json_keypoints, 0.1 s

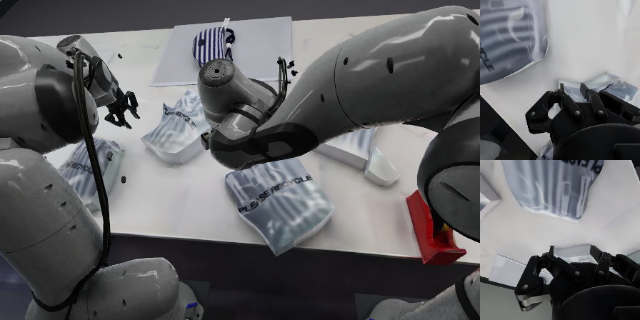R 462 163 192, 25 15 -96, -61 79 -3, 88. L 597 557 129, 1 -2 -100, 93 -37 2, 47. Camera -6 -7 838, 51 16 -84, 9 -99 -13
{"right": {"points": [432.6, 145.1, 307.1, 495.1, 120.2, 194.0, 428.8, 206.0, 190.4]}, "left": {"points": [595.2, 560.2, 248.6, 628.1, 544.7, 129.5, 565.8, 569.8, 127.9]}}

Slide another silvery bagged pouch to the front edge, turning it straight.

{"right": {"points": [470.6, 231.0, 270.3, 529.9, 209.6, 154.7, 457.1, 290.1, 153.4]}, "left": {"points": [615.7, 547.7, 248.8, 641.1, 533.1, 128.6, 589.2, 562.5, 128.9]}}
